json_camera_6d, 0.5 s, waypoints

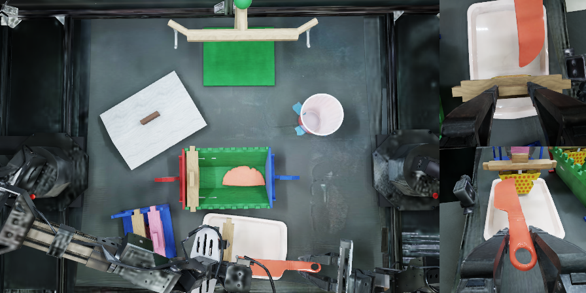R 195 281 800, -95 -8 30, 11 -99 7, 21. L 14 247 782, 50 11 86, -10 99 -7, 33. Camera 900, -2 -7 -100
{"right": {"position": [0.195, 0.281, 0.800], "rotation": [-0.290, -0.095, -0.952, 0.107, -0.992, 0.066], "gripper": 0.021}, "left": {"position": [0.014, 0.247, 0.782], "rotation": [0.862, 0.053, -0.504, -0.103, 0.992, -0.072], "gripper": 0.033}}

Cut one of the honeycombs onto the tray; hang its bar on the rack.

{"right": {"position": [0.195, 0.276, 0.798], "rotation": [-0.277, -0.078, -0.958, 0.098, -0.994, 0.053], "gripper": 0.000}, "left": {"position": [0.009, 0.246, 0.790], "rotation": [0.869, 0.059, -0.492, -0.105, 0.992, -0.066], "gripper": 0.000}}
